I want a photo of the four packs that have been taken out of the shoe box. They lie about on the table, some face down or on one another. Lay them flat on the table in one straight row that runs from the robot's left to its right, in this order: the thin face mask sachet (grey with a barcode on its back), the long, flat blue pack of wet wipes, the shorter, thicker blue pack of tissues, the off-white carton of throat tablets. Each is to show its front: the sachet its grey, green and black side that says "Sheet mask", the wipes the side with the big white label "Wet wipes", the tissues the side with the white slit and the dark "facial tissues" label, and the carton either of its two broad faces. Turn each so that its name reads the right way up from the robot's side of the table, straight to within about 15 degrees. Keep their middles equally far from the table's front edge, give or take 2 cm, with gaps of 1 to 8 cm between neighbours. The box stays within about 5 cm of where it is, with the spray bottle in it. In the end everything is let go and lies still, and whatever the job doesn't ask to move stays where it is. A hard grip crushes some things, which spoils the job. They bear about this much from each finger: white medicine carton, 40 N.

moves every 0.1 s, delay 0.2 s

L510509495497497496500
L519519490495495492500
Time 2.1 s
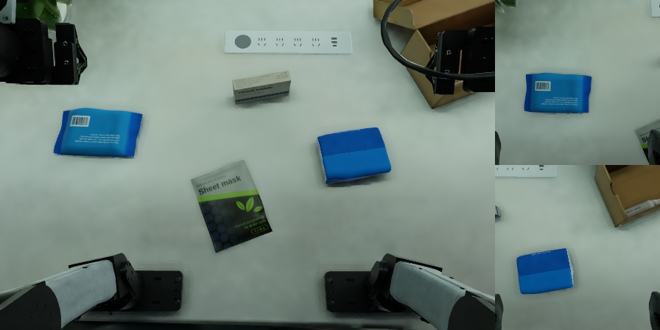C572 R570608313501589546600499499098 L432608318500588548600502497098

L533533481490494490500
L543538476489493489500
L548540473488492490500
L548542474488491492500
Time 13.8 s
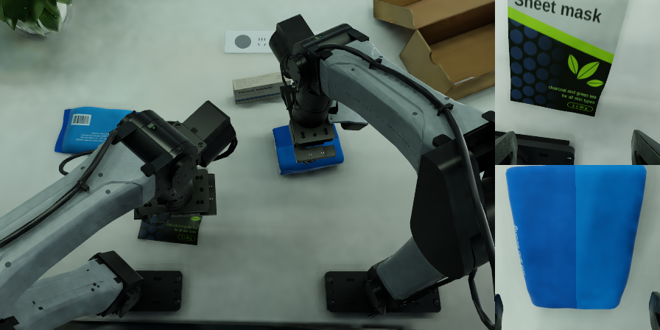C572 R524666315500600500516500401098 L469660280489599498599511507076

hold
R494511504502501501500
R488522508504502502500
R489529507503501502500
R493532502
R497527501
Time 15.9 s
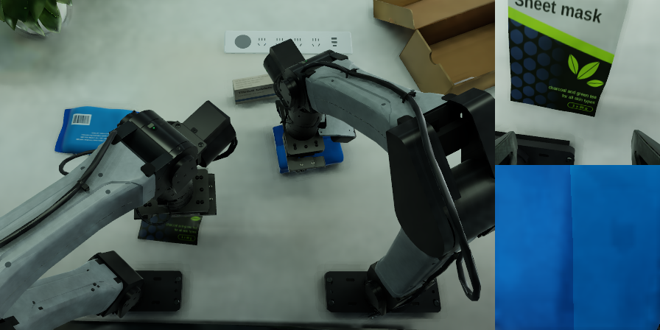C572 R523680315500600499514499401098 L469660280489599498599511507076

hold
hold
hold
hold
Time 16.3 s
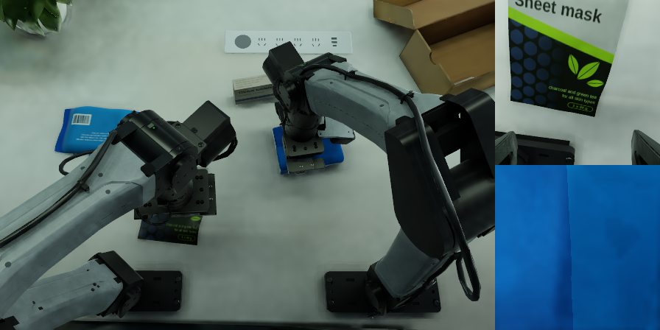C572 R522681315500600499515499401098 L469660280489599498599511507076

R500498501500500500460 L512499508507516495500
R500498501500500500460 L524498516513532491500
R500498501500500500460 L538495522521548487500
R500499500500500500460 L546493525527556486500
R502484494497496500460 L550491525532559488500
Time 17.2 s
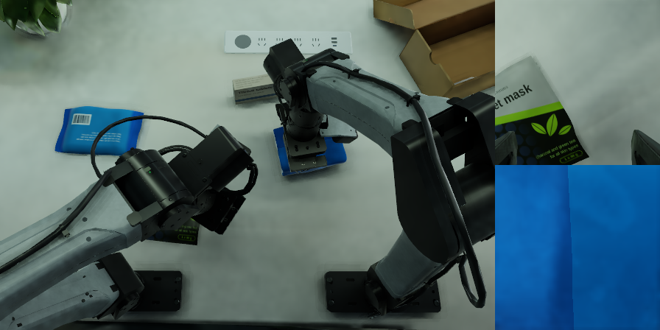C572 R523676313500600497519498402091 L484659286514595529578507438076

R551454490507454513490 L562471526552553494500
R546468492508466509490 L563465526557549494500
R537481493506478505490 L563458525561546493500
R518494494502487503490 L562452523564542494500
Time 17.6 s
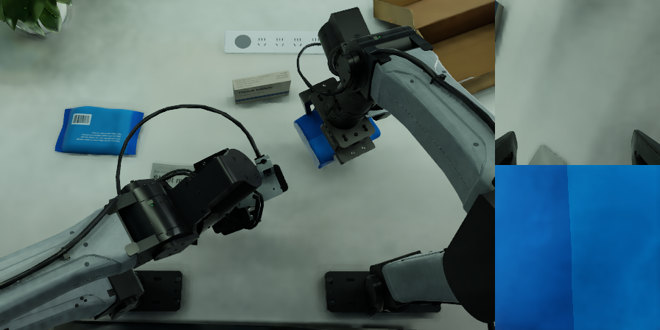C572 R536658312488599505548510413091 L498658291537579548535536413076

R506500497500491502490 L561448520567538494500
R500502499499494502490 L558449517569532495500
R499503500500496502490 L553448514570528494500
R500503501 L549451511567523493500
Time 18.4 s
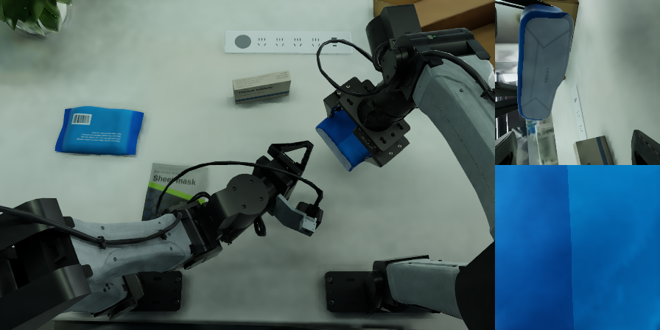C572 R543655310484599505561514422091 L524657301570530565480595478076

R500501503 L512467497517507489500
R500501502 L510459497512505486500
L508468496508505489500
L506475496506504491500
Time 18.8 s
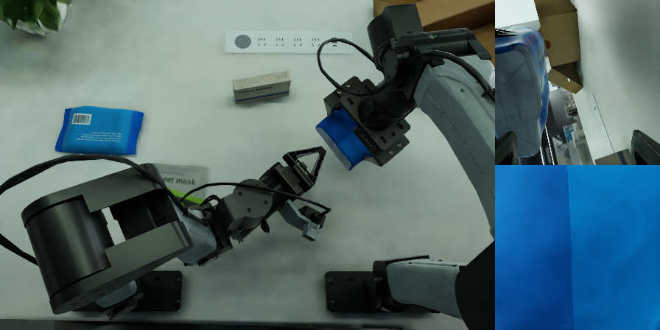C572 R543655310484598506561515422091 L528661302574521564473596499076

L506477495505504491500
L505479496504503492500
L503483497503502493500
L502488498502501495500
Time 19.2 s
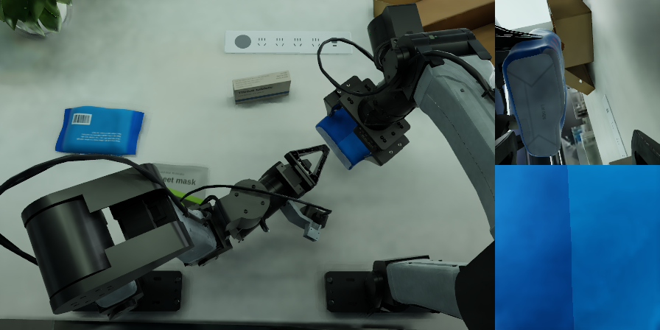C572 R543655310484598506561515422091 L529657301576516563477597503076

L500492499501501497500
L499496500
hold
L498502501
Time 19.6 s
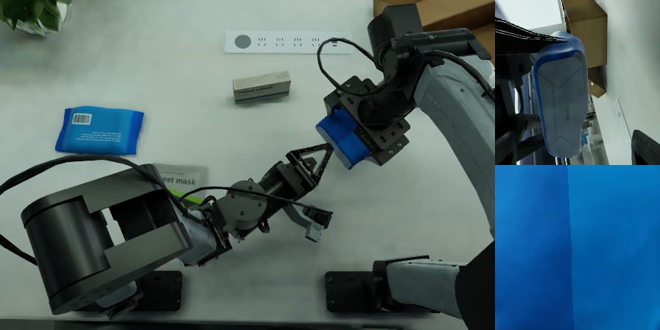C572 R543655310484598506561515422091 L531654301578511562482598506076

L499504500
L499504500
L499504500
L498504501
L499504500
L499503500
L500503500
L499503501
L509505507499501501500
L520507513498504502500
L527507519499503501500
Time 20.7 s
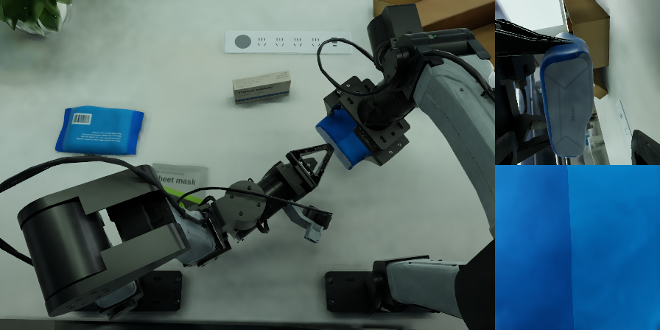C572 R543655310484598506561515422091 L531653300578510561482598506076

L528507523
L523508519
L518507516499500501500
L512506512
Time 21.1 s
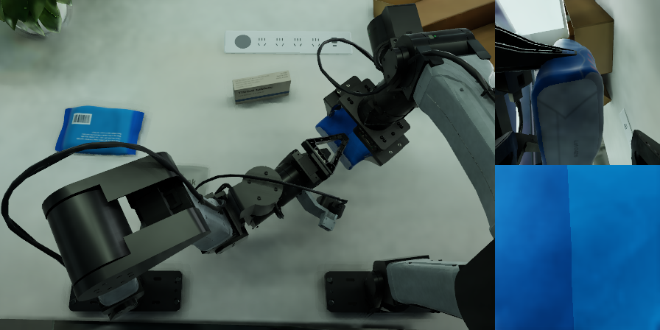C572 R543655310484598506561515422091 L538654306579510560483598506076

L509505509
L505506506499500501460
L504505505500500501460
L503506505500500501460
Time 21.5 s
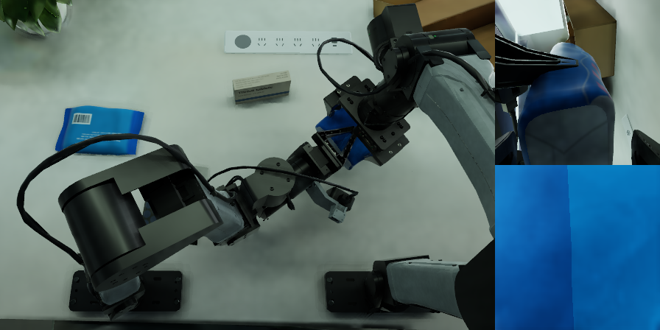C572 R543655310484598506561515422091 L542654308579510560483598506067

L502506505499500501462
L502507504499500501469
R499498499 L501509504499499502475
R499498499 L500509504499499502475
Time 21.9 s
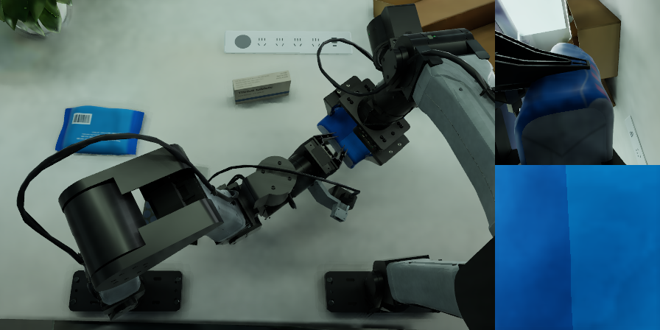C572 R543655311484599506561514422091 L542653309580509560484599506026

R498498498 L500509503499499502475
R497498499 L499508502498499503490
R497498499 L499508502498499503490
R497498499 L498508501498499503490
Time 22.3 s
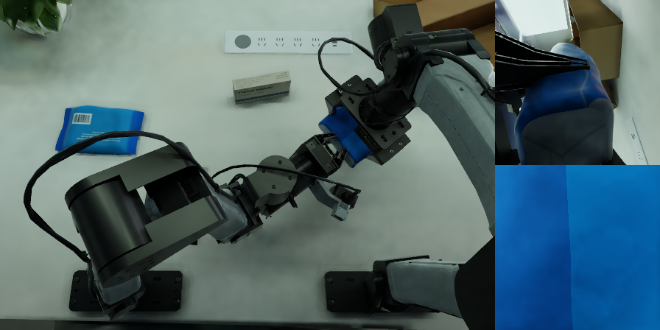C572 R544655311485599507561514422091 L543653309580508559485599507026

R497498499 L498508501498499503490
R497498499 L498508501498499503490
R497498499 L498508501498499503490
R497498499 L498508501499499503490
R497498499 L498506501
R497498499 L498506501
R497498499 L498506501
R497498499 L498506501
R497498499 L498506501
R498498499 L498506501
R498499499 L498506501
R498499499 L498506501
R498499499 L498506501
R498499499 L498506501
R498499499499500501514 L498506501
R498499499499500501509 L498506501
R498499499499500501508 L498506501
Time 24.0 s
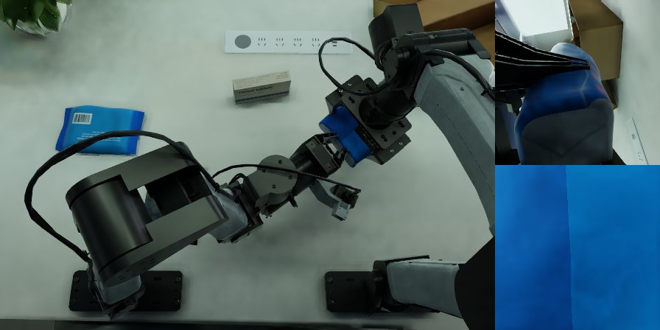C572 R544655311485599507560514422091 L543653309580508559485599507025

L499505500
R510505505502500493500 L503483497503501494490
R513506506503501492500 L506470497506502489490
R515494499501499492500 L507469498506502489490
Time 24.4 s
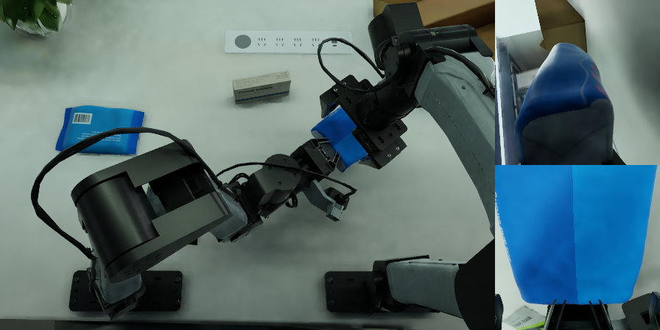C572 R540653309477597503559516421098 L541663310577522560473596500026

R516482492498498492500 L506469498506502489490
R518467494500493493500 L505471498505502490490
R520457497504489493500 L504474499505501491490
R529456505512479491500 L505485494485502485490
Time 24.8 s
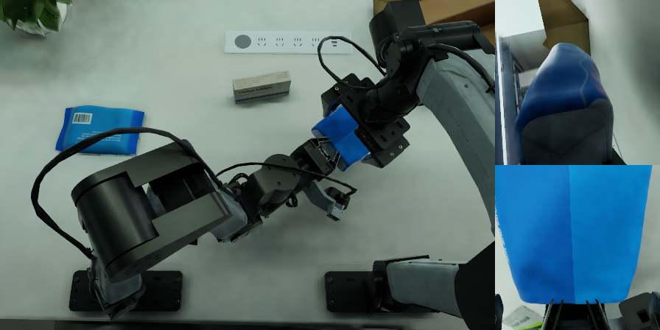C572 R541650309479598502561515422098 L541661310577519561475597501026

R536457510518472489500 L507498488466503480490
R535467511517477489500 L508506483448503476490
R529475511514484490500 L508513480436502475490
R519488506508491492500 L508515479431501476490
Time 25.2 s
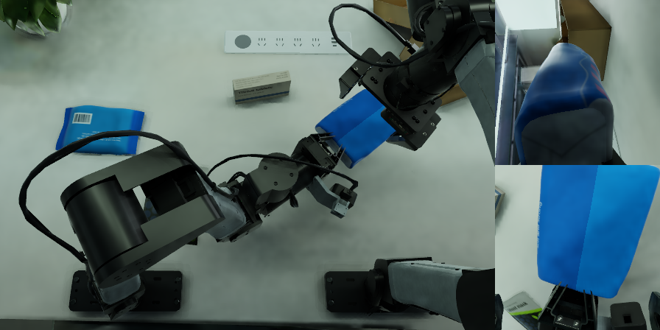C572 R547636312481597513573523436098 L542656309580514558491599488026

R514495504504495493500 L509514478429499477490
R511499502502497494500 L510512478429497480490
R510499502501499495500 L510510479429496482490
R510499503501500495500 L509509479428494484490
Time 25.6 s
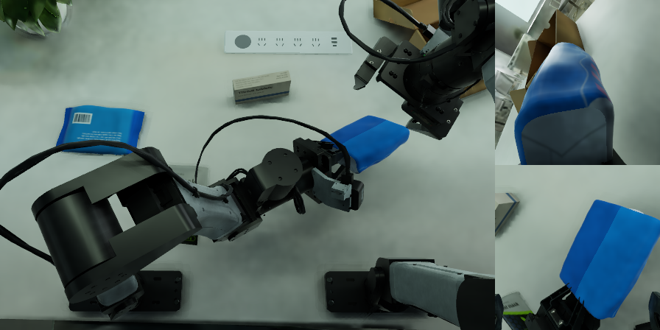C572 R551631313482596520580526446098 L544657303586524546516572433026

R510499503501501495500 L509510479428493486490
R509499503501501496500 L508511478427491488490
R506500502 L508510478428490490490
R503500502 L508508478428489493490
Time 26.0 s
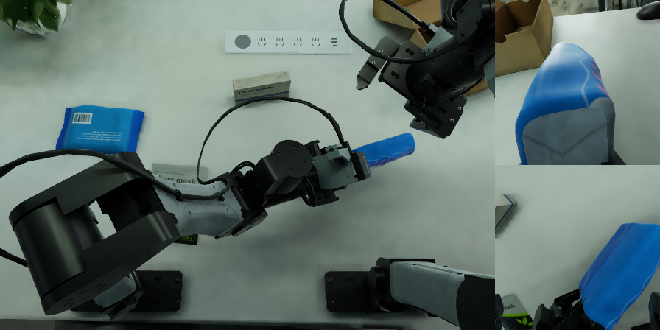C572 R552631313485597520581524447098 L547657298589533532530511405026

L508507479428488494490
L508507479429487496490
L508508479429486498490
L508509480432486500490
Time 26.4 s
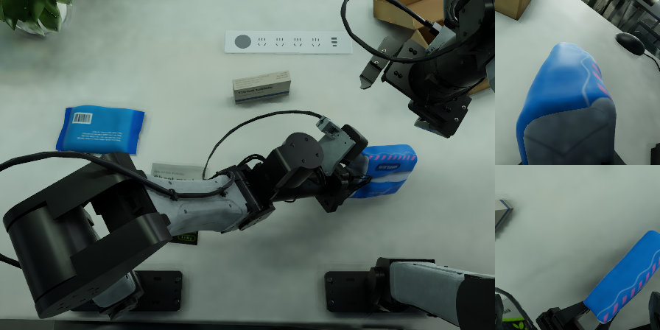C572 R553631314487597520582522447098 L550659293590540518539447425026

L509510481435486502490
L509517485448490503490
L509523488460493504490
L505533492477497504490
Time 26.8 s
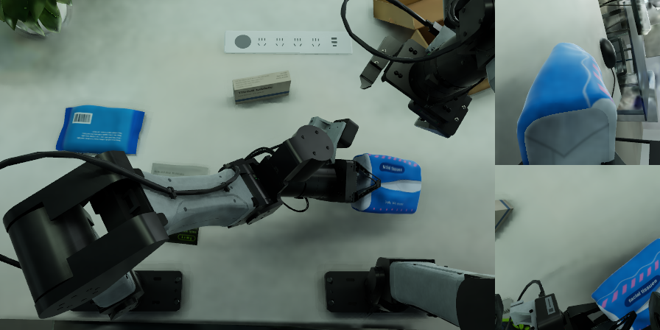C572 R553631314487597521582522447098 L552657289591542506542412476026

L504534495490500503490
L502532497497501503490
L498533495498502504490
L497526495498502504490
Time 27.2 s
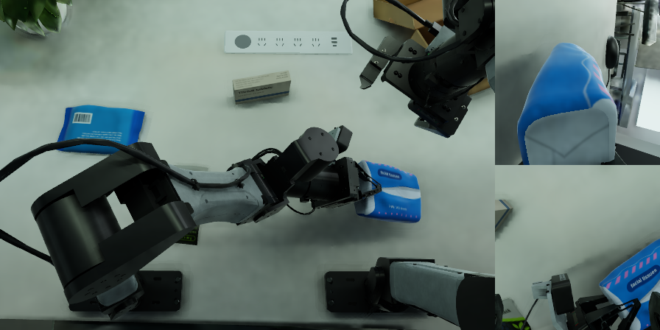C572 R553631314487597520582522447098 L554664287590544501544410500025

L497520495499502504490
L498515495499502503490
L498514495499502503490
L498515495499502504490
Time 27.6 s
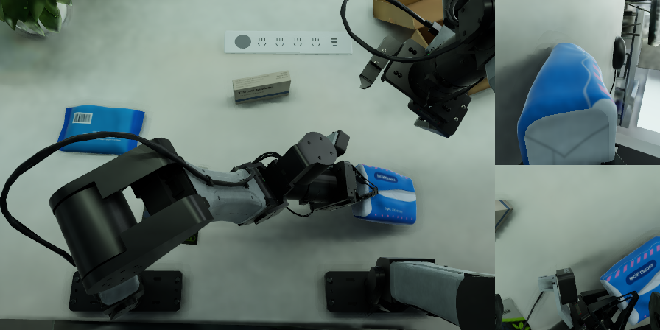C572 R553631314487597520582522447098 L554668287589545500545411501025

L497516495499502504490
L497514495499502504490
L498511497499502503490
L499506498
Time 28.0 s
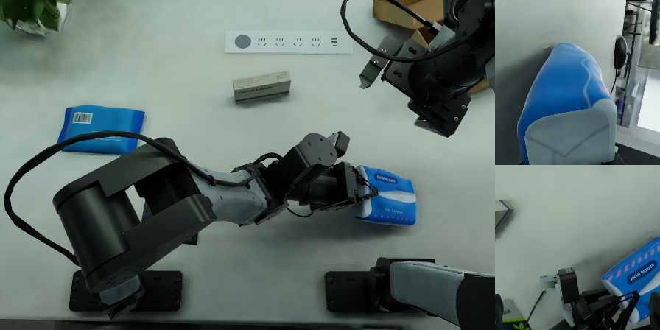C572 R553631314487597521582522447098 L554669287589545500545411501025

L499504499
L499503499
L499502500
L499502500
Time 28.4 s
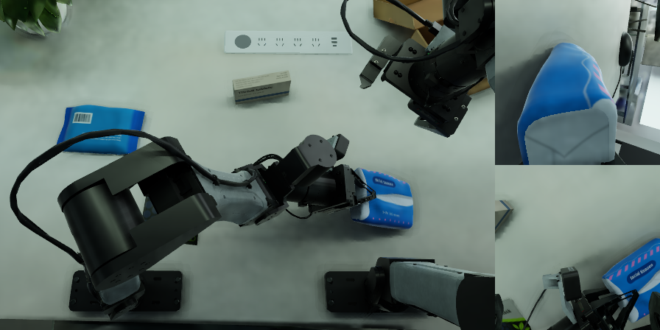C572 R553631314487597521582522447098 L554671286589546498546411500025

L499502500
L499502500
L499502500
L499502500
L499502500
hold
L499502500
L500502500500499501514
L500502501500499500513
L501505501500499500522
L503503503502499497511
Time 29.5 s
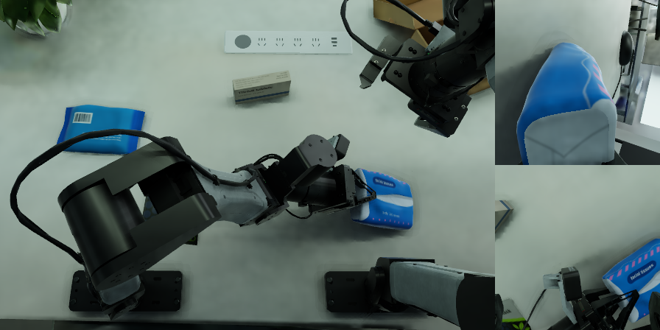C572 R553631314487597521582522447098 L553671286588547498547412500032

L504503503502499496514
L505503503503499495509
L505501503503499495505
L504501502503500495500
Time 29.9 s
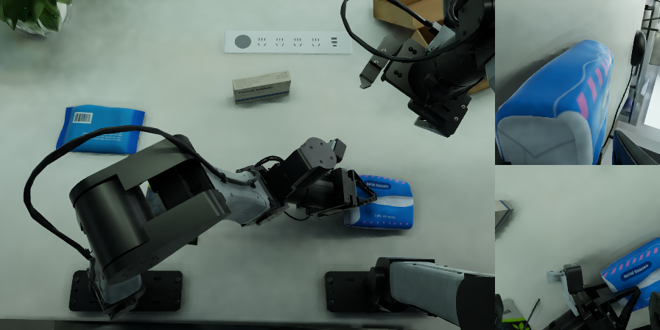C572 R553631314487597521582522447098 L553676285587550497550413502054

L500498502503500495500
L496499501502500496500
L487499500502500497500
L481499498502501498500
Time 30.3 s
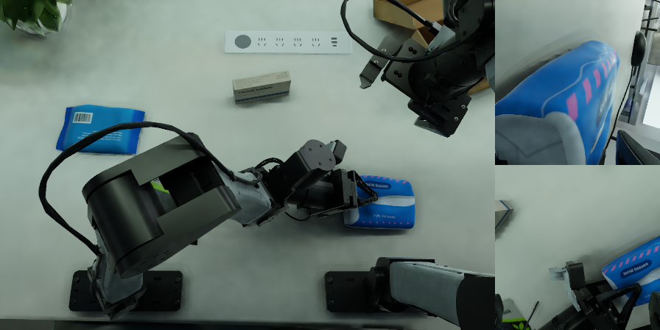C572 R553631314487597521582522447098 L553677286588548497548412501056

L472501498
L466502499500500502500
L464501499498500504500
L464500498497500507500
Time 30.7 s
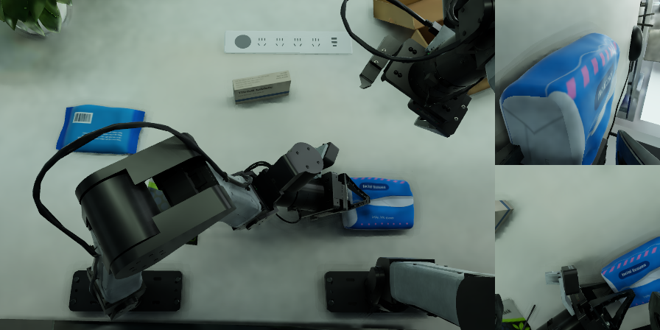C572 R553631314487597521582522447098 L549677284589546496546411500056

L465488495499503508500
L466475492502506509500
L465455502514513505500
L463443512524520502500
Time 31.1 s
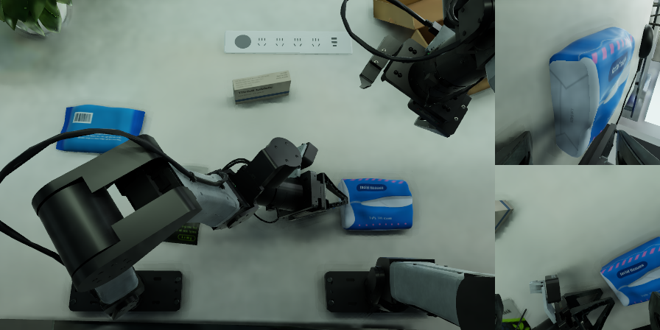C572 R553631314487597521582522447098 L538676284585552494552415503056

L459444530535525498500
L457449537542528496500
L452465542545529496500
L451474543547529495500
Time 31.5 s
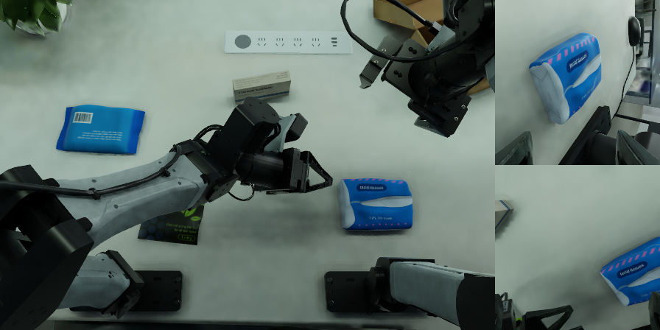C572 R553631314487597521582522447098 L528658293584554495551418476056

L451482548549529493500
L453491551551528492500
L454503552551526493500
L455508553552523492500
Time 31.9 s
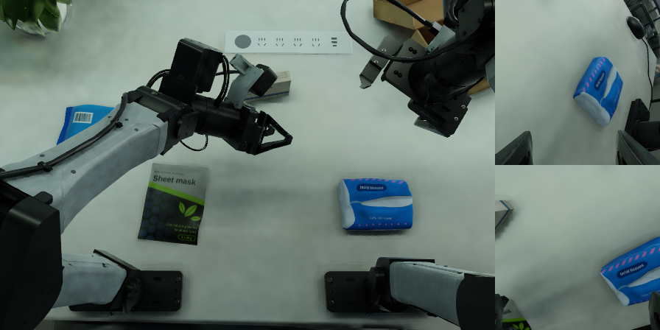C572 R553631314487597521582522447098 L511651312585553500540436435056

L457515553551520492500
L458520554550517492500
L464527547543512493500
L469530541538509494500
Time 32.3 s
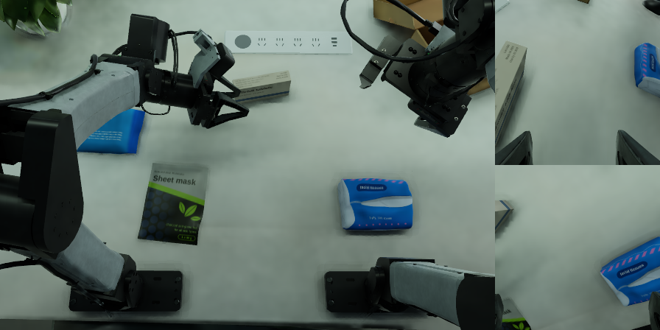C572 R553631314487597521582522447098 L494658330588548507525467409056

L480526527526505495500
L487521518516503496500
L495507511511502496500
L498498508508502497500
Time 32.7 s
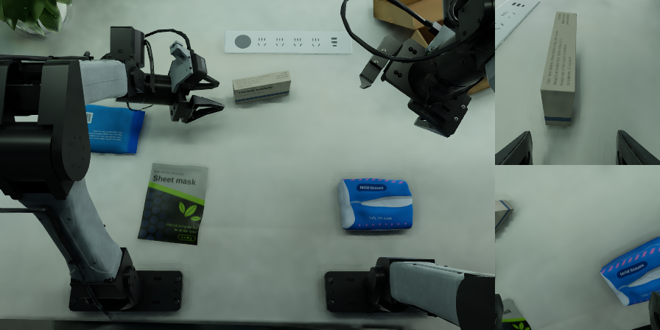C572 R553631314487597521582522447098 L484672341589543513519490402056

L499492507507501497500
L499491506506501497500
L499492505505501497500
L499492504504501497500
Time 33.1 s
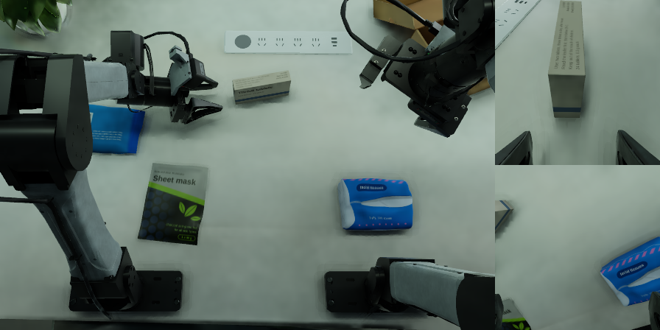C572 R553631314487597521582522447098 L483675342590542514518494402056

L499493504504501497500
L500495503502500498500
L500498501
hold
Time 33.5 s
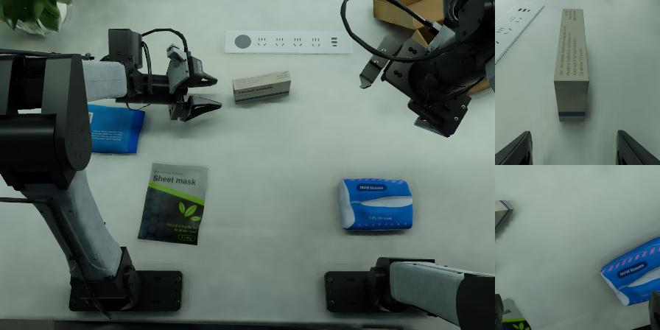C572 R553631314487597521582522447098 L483673343591539515518497402056

hold
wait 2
L512505502
L521508504
L524510504
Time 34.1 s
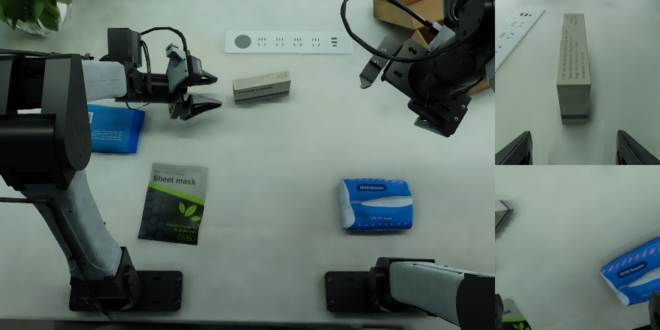C572 R553631314487597521582522447098 L483673344591538516518498402056

L525514502
L520514503
L516514504499498502500
L513513503499498503500
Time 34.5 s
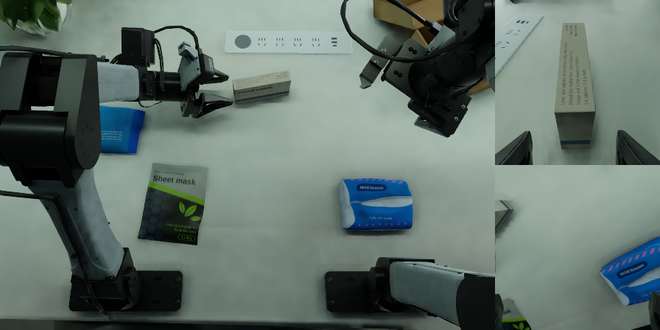C572 R553631314487597521582522447098 L489674345592536515516498401056

L512512502499498503500
L509511502499498503500
L509512501499498503500
L509513501499498503500
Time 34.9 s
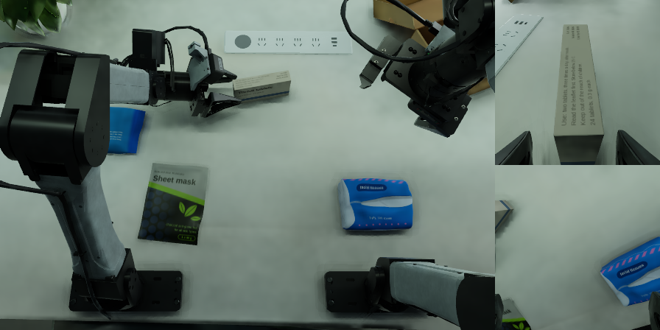C572 R553631314487597521582522447098 L493675346592536515517498401056

L510513501499498503500
L508511500499498503500
L505510500499498503495
L502509499499498503495
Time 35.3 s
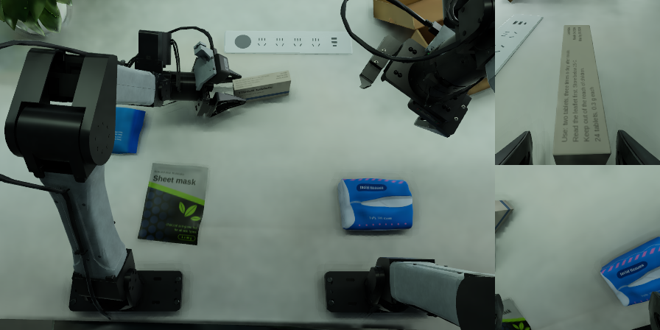C572 R553631314487597521582522447098 L496676347592536515517498401056

L501509499500499503491
L502509499499499503491
L502509498499499503491
L502508498499499503491
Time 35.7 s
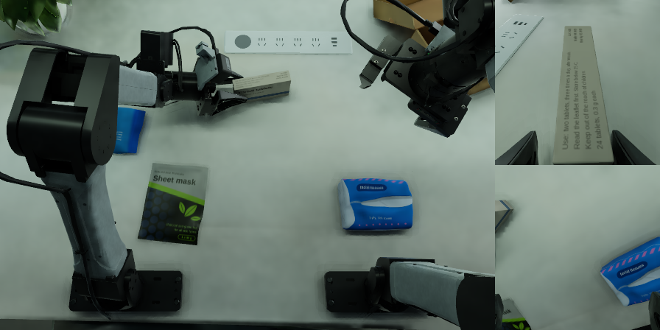C572 R553631314487597521582522447098 L496676347592536515517498402047

L501506499500499502491
L500503500500499501491
L500501501500500500491
L500500500500500500491
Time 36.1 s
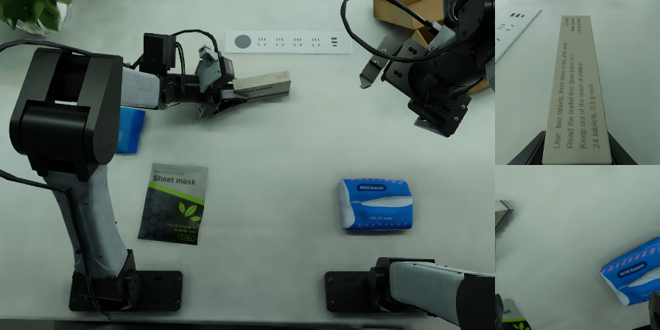C572 R553631314487597521582522447098 L497678346591539516518498402033

L500499500500500500491
L500499500500500500491
L500499500500500500491
L500499500500500500491
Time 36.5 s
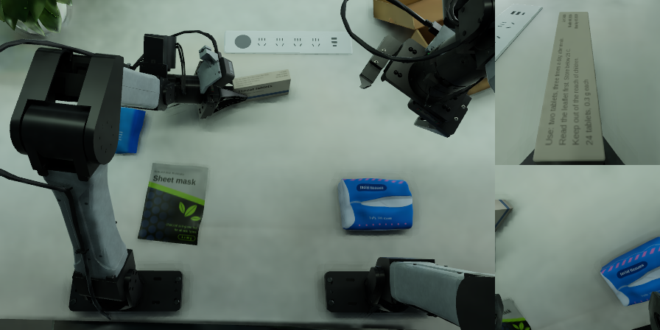C572 R553631314487597521582522447098 L497679346591539516518498402024

L500499500500500500495
L500499500500500500495
L500499500500500500495
L500499500500500500506
